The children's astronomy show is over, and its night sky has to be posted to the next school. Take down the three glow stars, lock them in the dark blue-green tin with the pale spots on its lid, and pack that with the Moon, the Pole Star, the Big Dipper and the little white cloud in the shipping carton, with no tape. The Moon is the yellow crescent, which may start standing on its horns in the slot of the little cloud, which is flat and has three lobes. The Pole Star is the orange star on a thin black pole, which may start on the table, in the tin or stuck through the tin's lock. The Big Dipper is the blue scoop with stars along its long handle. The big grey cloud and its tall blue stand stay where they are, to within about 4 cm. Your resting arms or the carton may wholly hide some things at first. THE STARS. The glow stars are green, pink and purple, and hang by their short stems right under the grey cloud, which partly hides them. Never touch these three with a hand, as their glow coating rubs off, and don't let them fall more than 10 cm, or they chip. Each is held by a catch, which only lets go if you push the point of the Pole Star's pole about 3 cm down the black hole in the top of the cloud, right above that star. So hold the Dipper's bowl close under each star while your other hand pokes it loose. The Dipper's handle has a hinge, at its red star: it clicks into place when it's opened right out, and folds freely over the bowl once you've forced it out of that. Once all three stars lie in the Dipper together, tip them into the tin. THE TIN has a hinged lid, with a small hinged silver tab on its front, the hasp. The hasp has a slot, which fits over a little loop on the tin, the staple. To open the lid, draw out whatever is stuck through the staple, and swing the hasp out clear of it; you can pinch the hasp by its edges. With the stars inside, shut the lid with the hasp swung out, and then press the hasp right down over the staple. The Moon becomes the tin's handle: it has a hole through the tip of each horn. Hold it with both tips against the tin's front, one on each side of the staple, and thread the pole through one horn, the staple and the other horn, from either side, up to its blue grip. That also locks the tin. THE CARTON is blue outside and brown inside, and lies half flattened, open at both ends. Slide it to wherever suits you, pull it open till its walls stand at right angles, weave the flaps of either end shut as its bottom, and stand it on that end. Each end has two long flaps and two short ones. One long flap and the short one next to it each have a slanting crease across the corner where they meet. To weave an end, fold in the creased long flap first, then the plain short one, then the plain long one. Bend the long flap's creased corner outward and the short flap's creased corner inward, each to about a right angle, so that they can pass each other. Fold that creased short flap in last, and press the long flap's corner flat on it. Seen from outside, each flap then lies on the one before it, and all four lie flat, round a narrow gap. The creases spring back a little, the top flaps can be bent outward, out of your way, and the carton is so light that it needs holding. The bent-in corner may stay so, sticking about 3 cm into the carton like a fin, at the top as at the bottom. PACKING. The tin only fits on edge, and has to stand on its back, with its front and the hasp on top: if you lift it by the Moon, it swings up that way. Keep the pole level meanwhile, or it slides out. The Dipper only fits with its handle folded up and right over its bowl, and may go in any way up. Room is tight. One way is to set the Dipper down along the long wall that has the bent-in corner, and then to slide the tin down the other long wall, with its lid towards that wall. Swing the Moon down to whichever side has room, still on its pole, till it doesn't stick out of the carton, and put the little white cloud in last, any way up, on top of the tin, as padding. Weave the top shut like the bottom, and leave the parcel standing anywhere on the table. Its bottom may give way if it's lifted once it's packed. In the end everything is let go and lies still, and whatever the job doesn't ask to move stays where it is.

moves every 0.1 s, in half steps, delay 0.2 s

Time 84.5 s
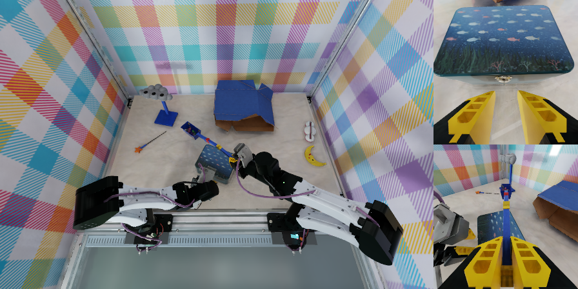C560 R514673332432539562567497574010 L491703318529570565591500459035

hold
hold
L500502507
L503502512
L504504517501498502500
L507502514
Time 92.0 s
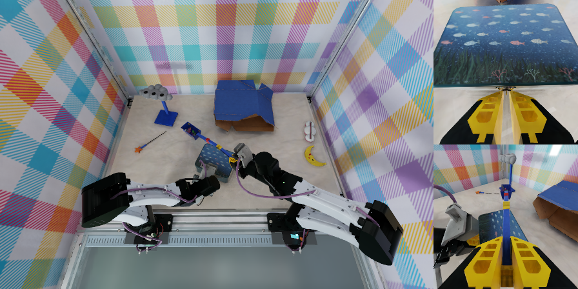C560 R514673332432539562567497574010 L492705323527570566592501461006

hold
hold
hold
L500498500500500500506
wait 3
L500498500500500500518
L497500499499500503518
L498494501501500502512
L500488500
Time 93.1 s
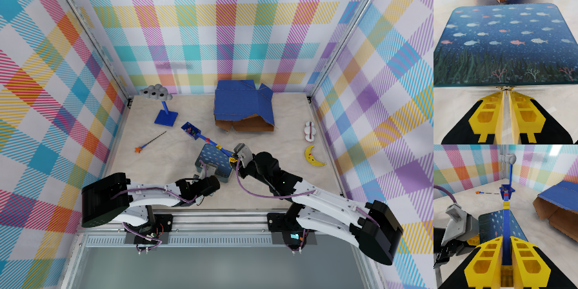C560 R514673332432539562567497574010 L491705323527570566592501461013

L504486502
L507484503
L509484506503500493500
L508484509503500493500
L508484509503498493500
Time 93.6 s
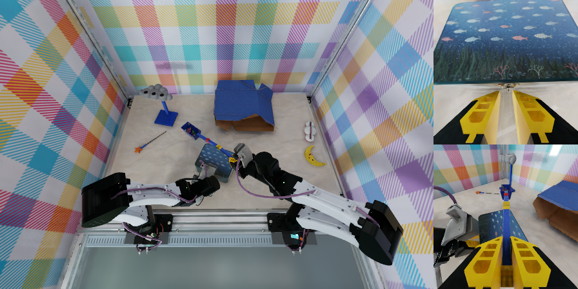C560 R514673332432539562567497574010 L491706322525571565592503461019

L512484507503500493500
L512484507503500493500
L510484508503500493500
L510484508503498493500
L512484507503498493500
L510486508503498493500
L506490506
L502494503
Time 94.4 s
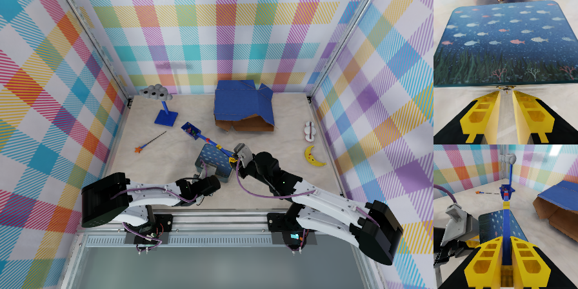C560 R514673332432539562567497574010 L492704323526571566592503460019

L502496503
L502496503
L502498503
hold
hold
hold
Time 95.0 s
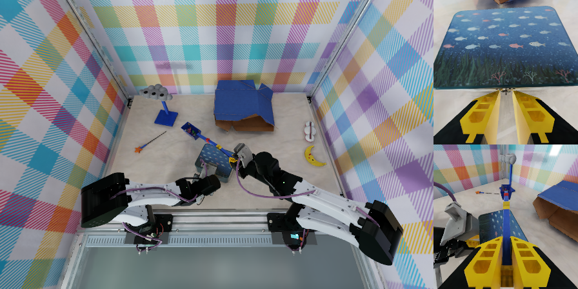C560 R514673332432539562567497574010 L492704323527570566592502461019

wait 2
L498500501500500500495
L498500501500500500495
L500500500500500500492
L500500500500500500493
L500500500500500500495
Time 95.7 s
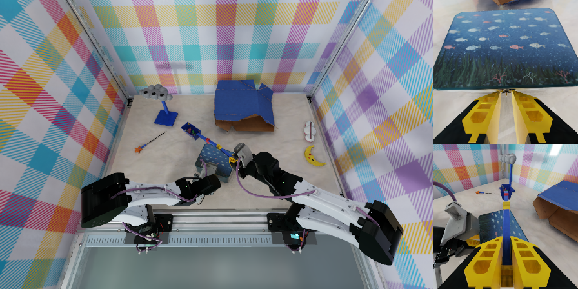C560 R514673332432539562567497574010 L492704323527570566592502461017

L500500500500500500495
L500500500500500500506
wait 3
L488500501
L476502504498500501500
L457502505498502504500
L442506503496504505500
